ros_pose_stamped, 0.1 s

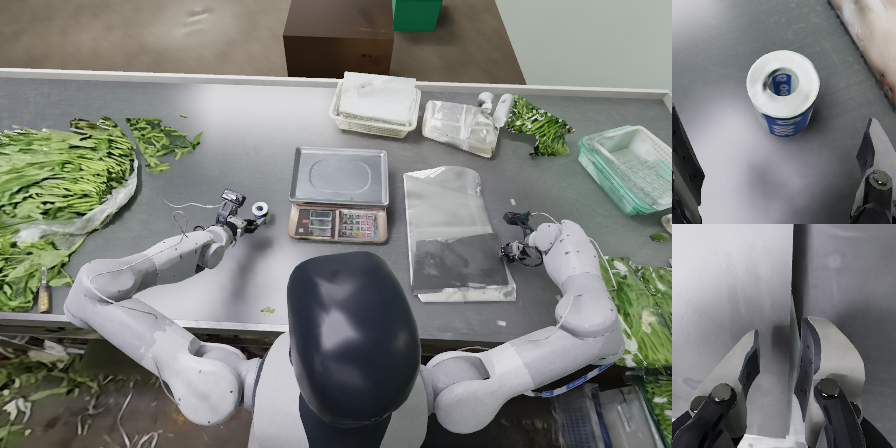R 444 -543 29, 27 17 -95, 1 -98 -17, 21. L 550 301 88, 81 -36 -47, -41 -91 0, 99. Camera -85 6 1100, 51 1 -86, 2 -100 0
right_pose: {position: {x: 0.4445, y: -0.5429, z: 0.0291}, orientation: {x: -0.987, y: 0.009, z: -0.137, w: 0.087}}
right_gripper: {position: 0.0210}
left_pose: {position: {x: 0.5501, y: 0.3008, z: 0.0879}, orientation: {x: 0.837, y: -0.180, z: 0.506, w: 0.108}}
left_gripper: {position: 0.0991}

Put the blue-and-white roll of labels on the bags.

right_pose: {position: {x: 0.4447, y: -0.5429, z: 0.0295}, orientation: {x: -0.987, y: 0.010, z: -0.137, w: 0.087}}
right_gripper: {position: 0.0237}
left_pose: {position: {x: 0.5699, y: 0.2894, z: 0.0688}, orientation: {x: 0.837, y: -0.178, z: 0.506, w: 0.108}}
left_gripper: {position: 0.0928}
